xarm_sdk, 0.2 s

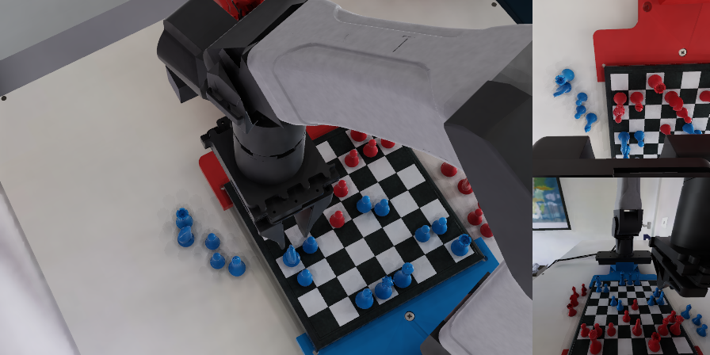R 191 65 75, 0 0 -100, -3 -100 0, 21. Camera -13 210 785, 34 -20 -92, -50 -87 0
arm.set_servo_cartesian([191.2, 65.1, 74.7, -179.9, 0.1, -2.0])
arm.set_gripper_position(238)

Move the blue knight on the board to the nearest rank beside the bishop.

arm.set_servo_cartesian([187.0, 66.3, 68.6, -180.5, 1.2, -2.0])
arm.set_gripper_position(229)
